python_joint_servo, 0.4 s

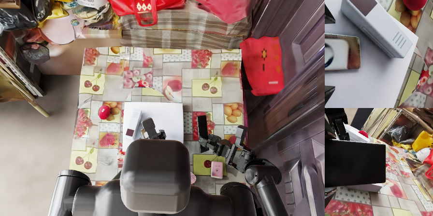R joints 33 -42 2 -110 -64 30 26, 310 -195 150, 50 76 -41, 35 -61 -71, 75. L joints 12 6 -39 -103 53 19 77, 319 53 71, 47 25 -85, 47 -88 0, 91. Camera 24 -21 1380, 32 2 -95, 7 -100 0
right.servo_j([0.574, -0.738, 0.028, -1.928, -1.122, 0.519, 0.462])
right.gripper.move(0.075)
left.servo_j([0.214, 0.112, -0.677, -1.791, 0.922, 0.325, 1.347])
left.gripper.move(0.091)

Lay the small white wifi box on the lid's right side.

right.gripper.move(0.034)
left.servo_j([0.215, 0.112, -0.680, -1.785, 0.919, 0.320, 1.347])
left.gripper.move(0.092)
